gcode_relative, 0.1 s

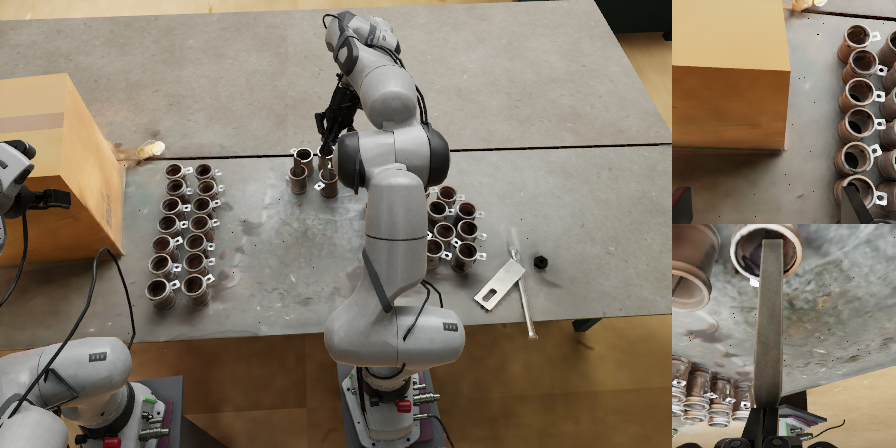R 581 -236 213, -58 48 -66, -65 -76 2, 6. L 346 370 383, 46 1 -89, 3 -100 1, 88. Camera -279 -165 1193, 53 -6 -84, -12 -99 0

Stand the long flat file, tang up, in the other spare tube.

T1 G91 G1 X0.5 Y-0.7 Z-6.8 A0.2 B-0.1 C0.0 S0.0
T2 G91 G1 X0.0 Y0.0 Z0.0 A0.0 B0.0 C0.0 S88.4
